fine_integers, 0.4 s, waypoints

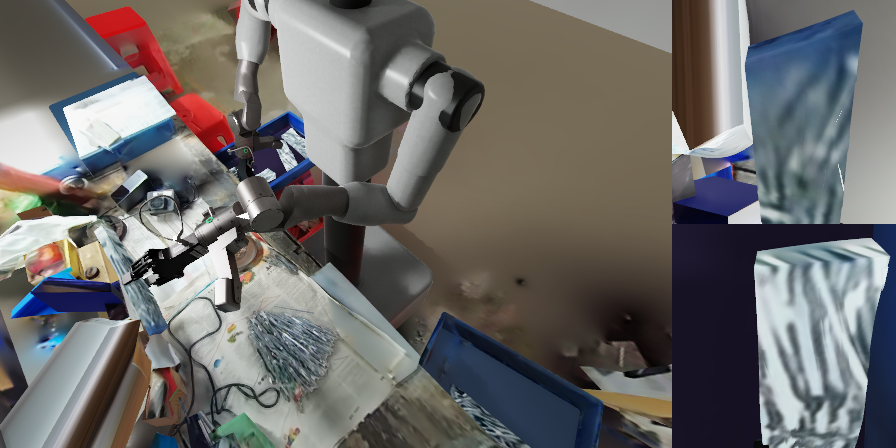R 114 -388 -83, 21 0 -98, 2 100 0, 37. L 524 27 296, 92 -24 -30, 31 0 95, 32. Camera 468 500 892, -40 -45 -80, -75 66 0
11436,-38762,-8266,361,29314,-34,3655,52421,2733,29599,15097,12629,8388,3191

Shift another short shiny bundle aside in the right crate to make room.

11552,-38770,-9122,297,29309,-5,0,52424,2745,29603,15073,12644,8383,0
